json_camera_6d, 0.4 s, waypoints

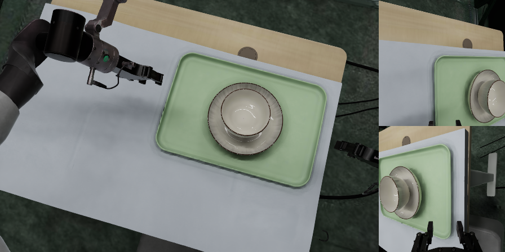R 342 52 984, -46 -18 87, 79 37 49, 40. L -90 -105 1019, 52 19 83, 83 10 -54, 39. Camera 1076, 0 -26 -96
{"right": {"position": [0.342, 0.052, 0.984], "rotation": [0.412, -0.911, 0.029, 0.787, 0.371, 0.493], "gripper": 0.040}, "left": {"position": [-0.090, -0.105, 1.019], "rotation": [0.187, -0.976, 0.109, 0.835, 0.099, -0.541], "gripper": 0.039}}

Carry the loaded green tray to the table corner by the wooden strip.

{"done": true}
